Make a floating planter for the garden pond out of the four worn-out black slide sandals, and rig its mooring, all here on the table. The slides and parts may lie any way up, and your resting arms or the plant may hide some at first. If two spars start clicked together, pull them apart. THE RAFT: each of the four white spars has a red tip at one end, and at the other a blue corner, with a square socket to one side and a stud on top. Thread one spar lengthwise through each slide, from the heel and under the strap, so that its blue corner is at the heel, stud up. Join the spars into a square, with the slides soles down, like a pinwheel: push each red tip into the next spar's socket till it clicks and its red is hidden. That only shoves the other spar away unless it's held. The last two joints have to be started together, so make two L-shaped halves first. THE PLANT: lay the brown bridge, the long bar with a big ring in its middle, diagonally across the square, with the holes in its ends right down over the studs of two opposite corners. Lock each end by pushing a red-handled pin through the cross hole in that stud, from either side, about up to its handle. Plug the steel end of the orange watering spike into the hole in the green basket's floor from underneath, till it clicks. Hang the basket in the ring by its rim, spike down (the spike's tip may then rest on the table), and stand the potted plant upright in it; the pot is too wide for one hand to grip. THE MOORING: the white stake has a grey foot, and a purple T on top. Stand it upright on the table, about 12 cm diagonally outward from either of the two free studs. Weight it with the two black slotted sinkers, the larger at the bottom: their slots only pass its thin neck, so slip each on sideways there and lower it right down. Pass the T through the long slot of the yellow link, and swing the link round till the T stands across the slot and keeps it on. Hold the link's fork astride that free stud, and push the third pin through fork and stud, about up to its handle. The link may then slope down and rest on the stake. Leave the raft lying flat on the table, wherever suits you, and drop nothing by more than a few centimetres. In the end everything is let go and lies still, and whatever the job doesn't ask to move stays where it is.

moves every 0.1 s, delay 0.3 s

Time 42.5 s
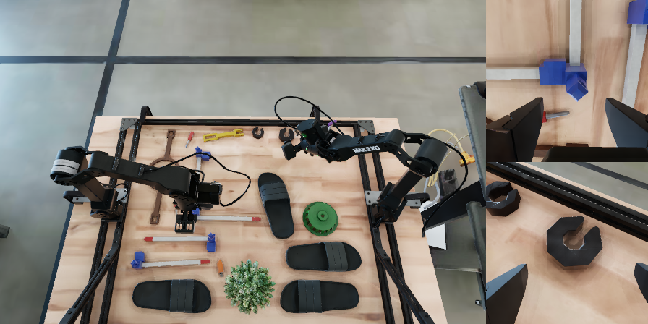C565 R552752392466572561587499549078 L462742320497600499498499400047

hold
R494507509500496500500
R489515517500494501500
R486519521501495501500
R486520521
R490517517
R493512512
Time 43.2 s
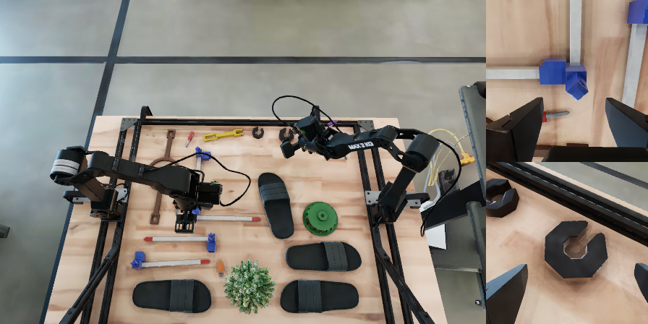C565 R549757398462571559584500554078 L462742320497600499498499400047

R496506506500499500460
R498501503500499500460
R499499500500500500460
R500500500500500500460
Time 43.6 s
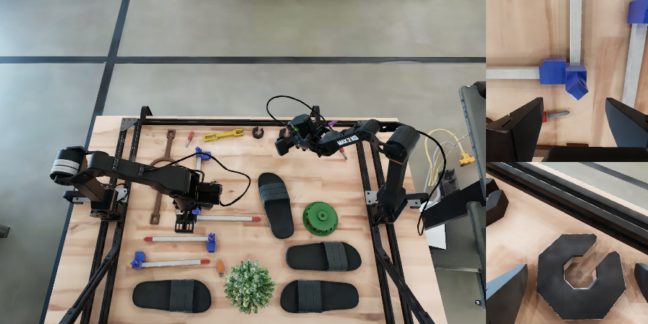C565 R546763403462571559584500554067 L462742320497600499498499400047

R500500501500500500460
R500500500500500500460
R500491500
R500482500
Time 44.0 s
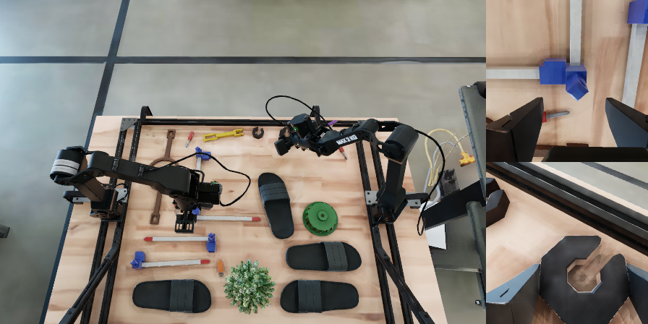C565 R545763403462571559584500555058 L462742320497600499498499400047

R500479501
R500480501
R499489501
R499495501
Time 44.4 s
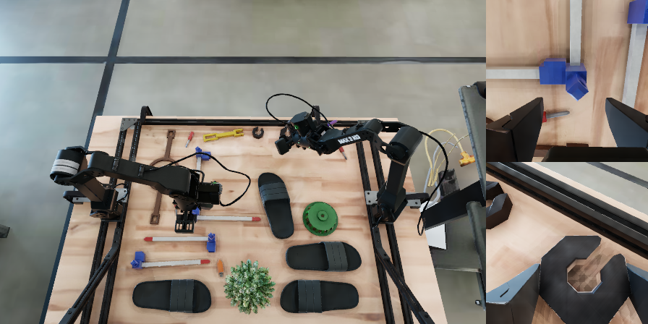C565 R546759402462572558583499555058 L462742320497600499498499400047

R500498501
R500498501
R500498501
R499497502
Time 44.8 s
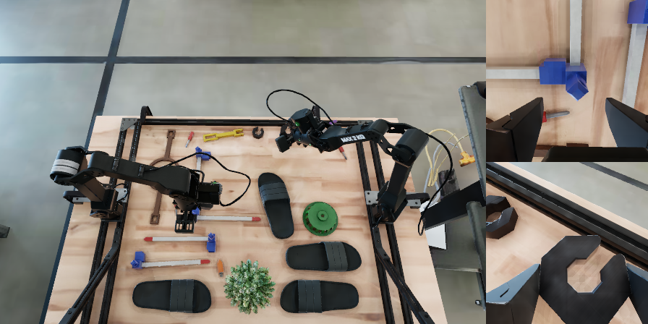C565 R546756402462572558584499555058 L462742320497600499498499400047

R500498501
R500498501
R500498501
R499497502
R499497502
R500498501
R500498501
R500498501
R499497502
R499497502
R500498501
R500498501
R500498501
R499497502
R499497502
R504494494
R508490487500501499490
R514483475500502496490
R518477466499503495490
R526479468499503496490
R531483474500503497490
R541491488501503500490
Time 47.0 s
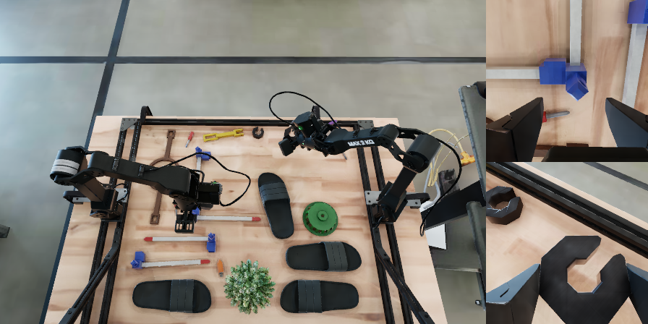C565 R551750393467574558584496554058 L462742320497600499498499400047

R547497497501502502490
R549502503501501504490
R545503505501500504490
R534503507501500504490
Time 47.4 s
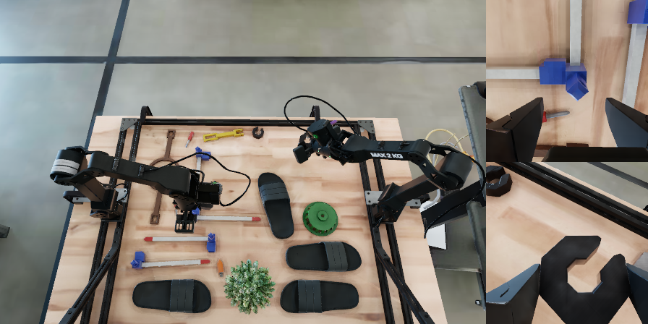C565 R567746387470574560586495550058 L462742320497600499498499400047

R525503508501500503490
R510503510
R500503512
R496501508
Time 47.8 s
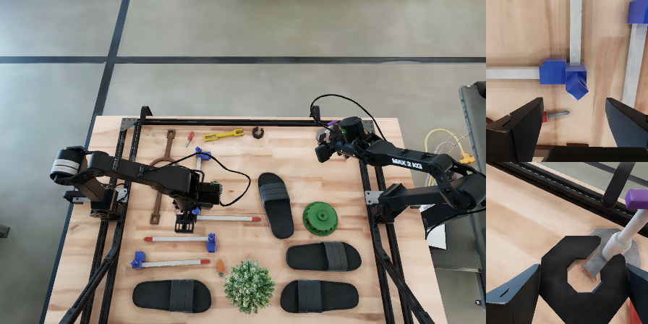C565 R581748388466573560586499550058 L462742320497600499498499400047

R498499503
R499498501
hold
R500498501
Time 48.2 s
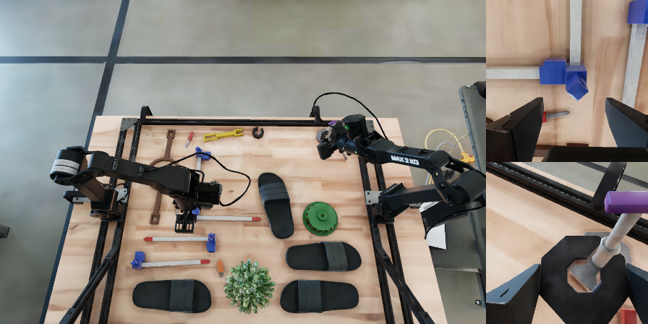C565 R581749391466572560587499550058 L462742320497600499498499400047

R500498501
hold
R499498501
R499498501
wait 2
R500498501
hold
R501499507
R501498513
R503498517
R504499518
R504499517
R504499517
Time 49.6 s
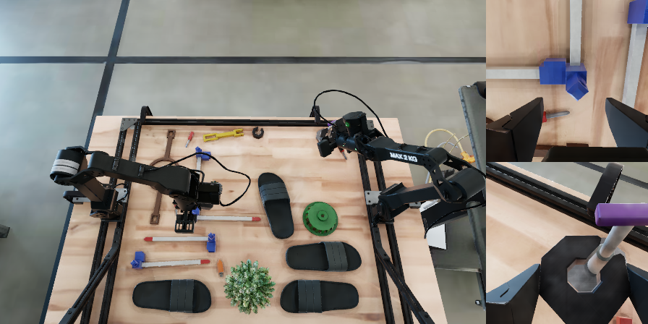C565 R582749396466572560587500550058 L462742320497600499498499400047

R502505511
R501510506
R500515501
R500516500
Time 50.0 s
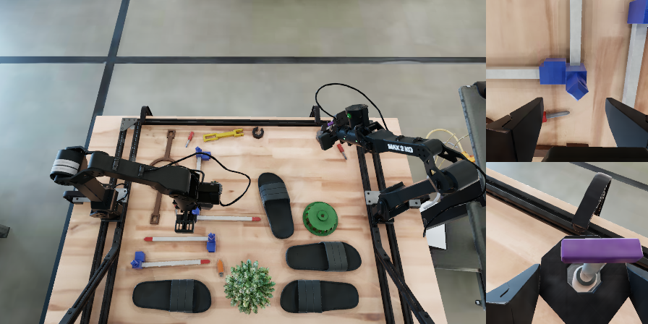C565 R583750401466572560587500550058 L462742320497600499498499400047

R500518501
R500520501
R500518500
R500514500
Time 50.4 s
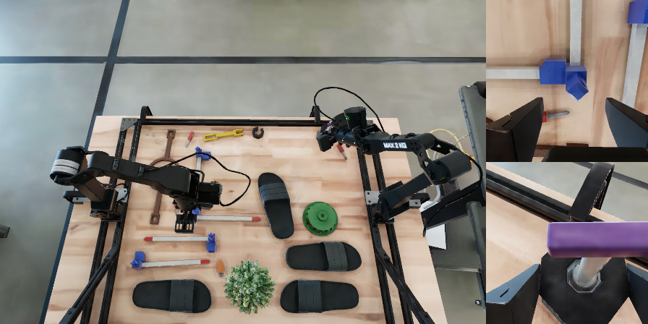C565 R583756401466572560587500550058 L462742320497600499498499400047

R500507501
R500502500
hold
hold
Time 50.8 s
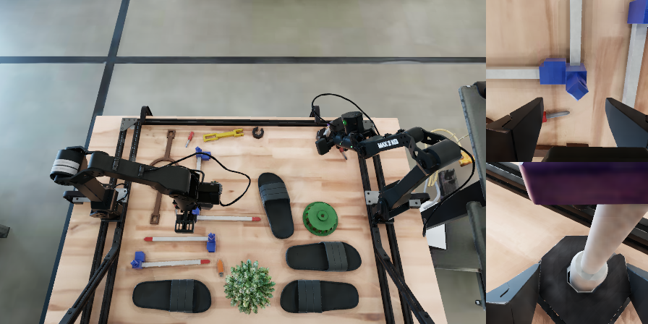C565 R583761402465572560587500550058 L462742320497600499498499400047

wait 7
R500500500501499500516
R501501500500500500516
R501500500500500500514
hold
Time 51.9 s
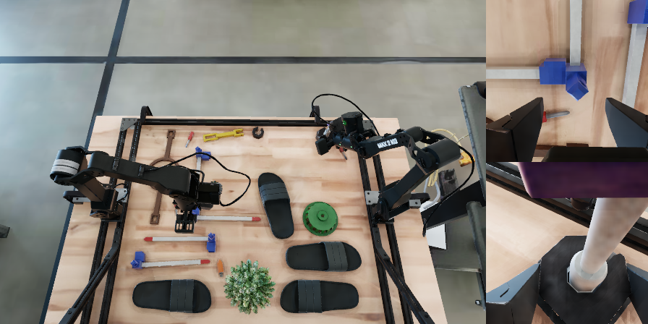C565 R583761402465572561587500550058 L462742320497600499498499400047

hold
R500499502
R500499502
R500489501
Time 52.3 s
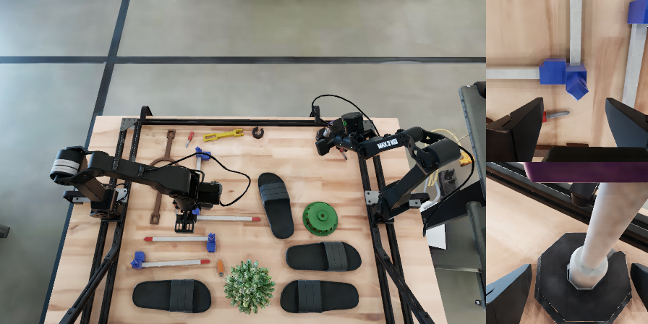C565 R583761401465572560586500550072 L462742320497600499498499400047

R501478501
R501462500500501500492
R501452499500501500492
R499444499500500500495
R498442499
R486452498
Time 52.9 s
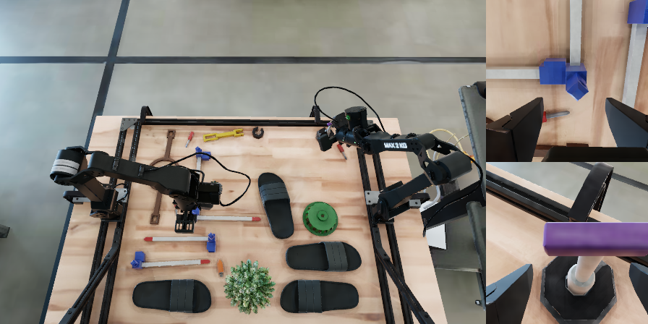C565 R583748401465572560587500550066 L462742320497600499498499400047

R476463497
R459478496500502501500
R447488495
R438499493500503501500
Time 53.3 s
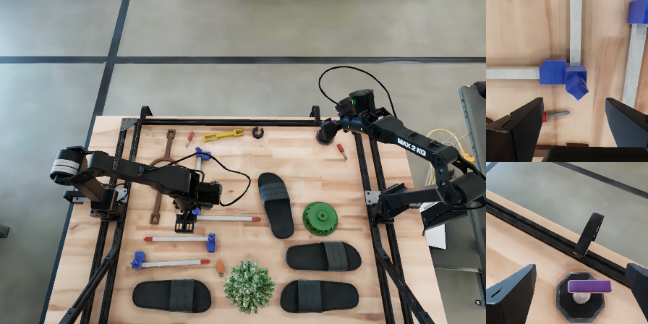C565 R576728401465572560586500550066 L462742320497600499498499400047

R437502494500503501500
R438514493500502500500
R441523494501503500500
R447534495
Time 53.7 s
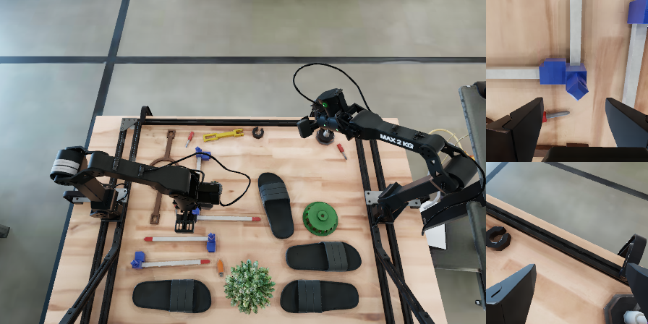C565 R555727398467572561588500548066 L462742320497600499498499400047

R452540496500502501500
R461537498
R467531498
R476522498500501501500
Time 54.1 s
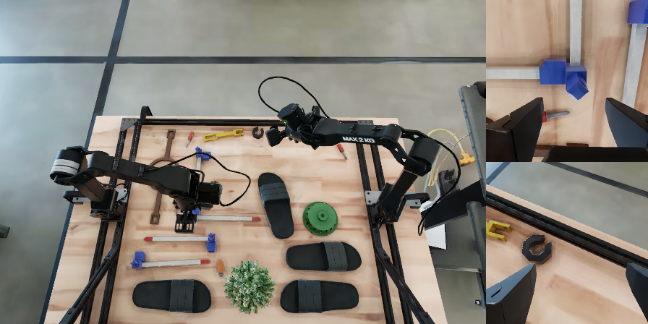C565 R531742396469572562589499545066 L462742320497600499498499400047

R484515499
R492506500
R497502501
hold
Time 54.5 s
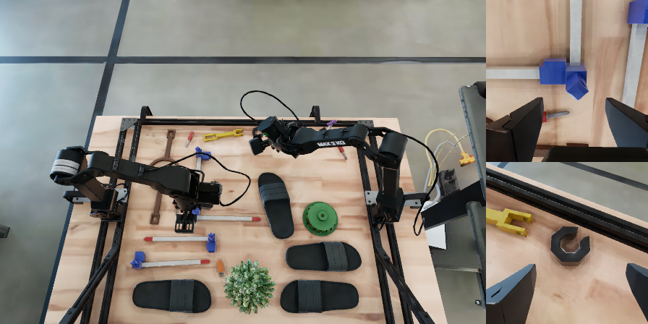C565 R523751395469571563590500544066 L462742320497600499498499400047

hold
hold
hold
hold
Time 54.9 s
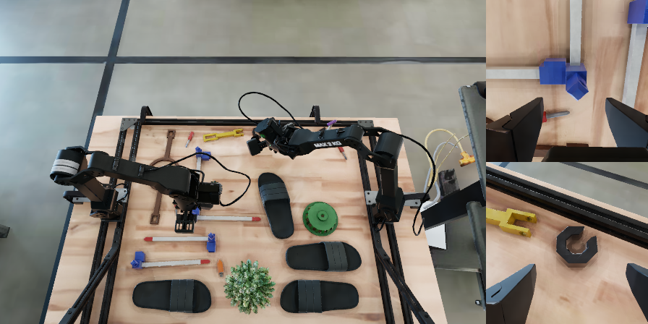C565 R523751395469571563590500544066 L462742320497600499498499400047

R498505505
R495510510
R493517516
R491521519501501499500
R492520517
R493515513
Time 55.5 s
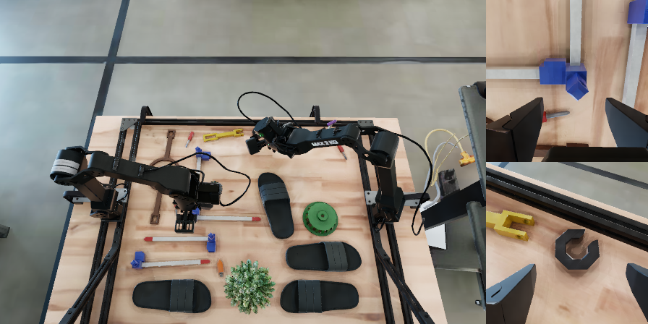C565 R521755399469571563590500544066 L462742320497600499498499400047

R495510510
R496508508
R498504504500500500460
R499501502500500500460
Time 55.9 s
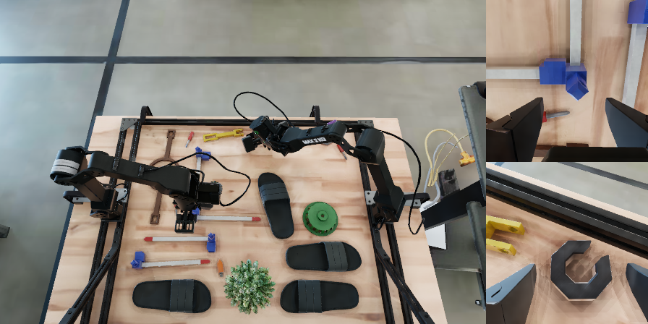C565 R518762404470571564590499543066 L462742320497600499498499400047

R500500501500500500460
R500500500500500500460
R500500499500500500460
R501500500500500500460
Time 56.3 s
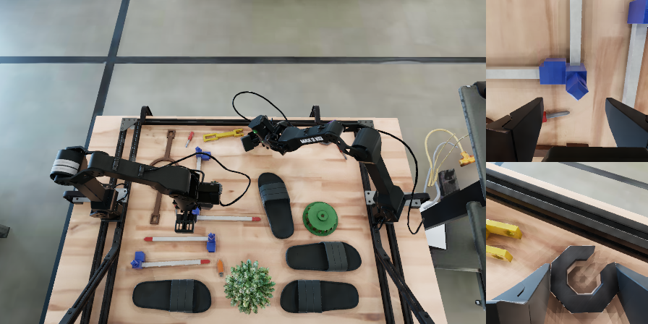C565 R518763405470571564590499543044 L462742320497600499498499400047

R501491500
R501483500
R501480500
R500482500
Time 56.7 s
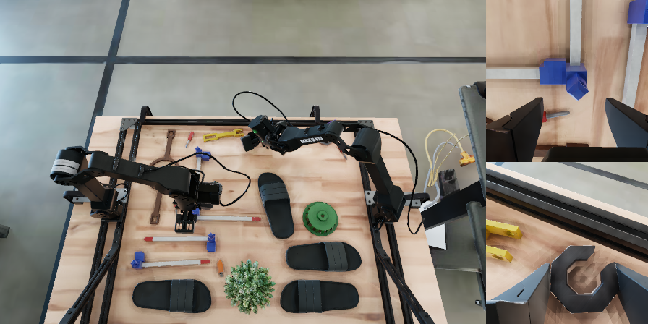C565 R518763405470571564590499543044 L462742320497600499498499400047

R500490500
R500496500
R500499500
hold
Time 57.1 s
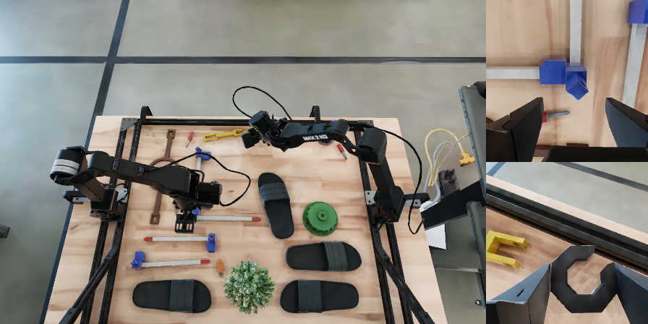C565 R518756405470571563590499543044 L462742320497600499498499400047

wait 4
R509497496
R518495491500501500490
R538495488499503500490
R553494487499505500490
R564494488500506500490
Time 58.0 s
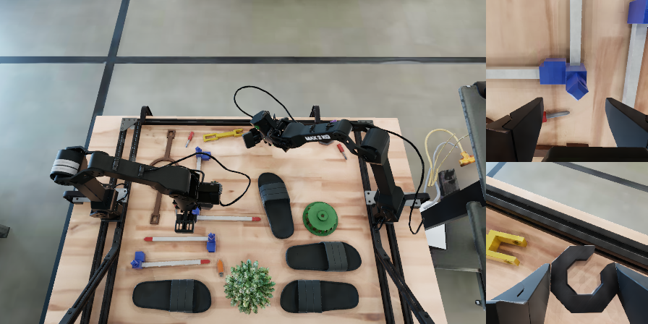C565 R521755403470571564590499543044 L462742320497600499498499400047

R566494487500506500490
R567494486500506500490
R567494486500506500490
R563494487500506499490
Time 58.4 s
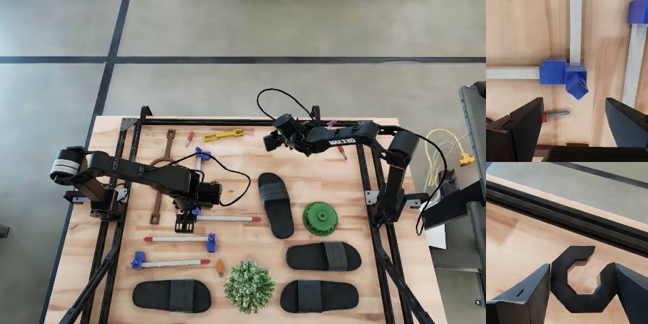C565 R545751398475572565593499536044 L462742320497600499498499400047

R559494488500505499490
R546495492500504500490
R535498494500503500490
R517500503
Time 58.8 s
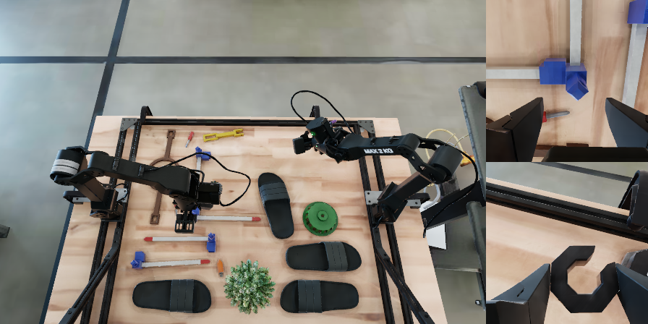C565 R570748393481572567596499528044 L462742320497600499498499400047

R506504510
R500502509
R500501503
hold
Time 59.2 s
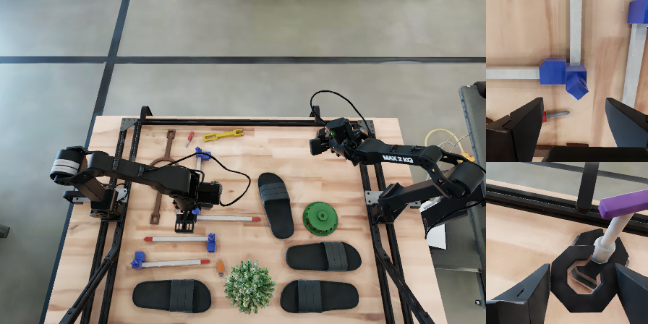C565 R579748393483572568597499526044 L462742320497600499498499400047

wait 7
R501499506
R504500511
R507499514
R508499514
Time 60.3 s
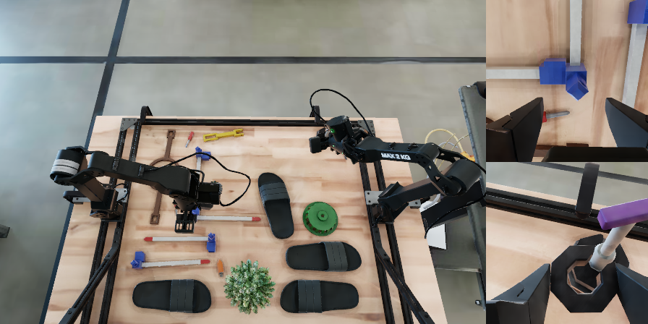C565 R579749394483572567597499526044 L462742320497600499498499400047

R507501513
R506502513
R503507507
R500511503
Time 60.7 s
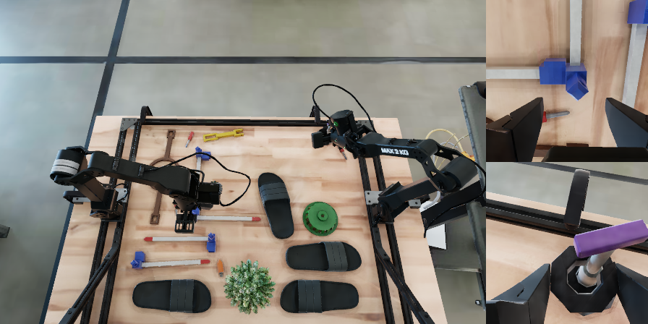C565 R583749400483572567597500526044 L462742320497600499498499400047

R499515500
R500515500
R500514500
R500512500
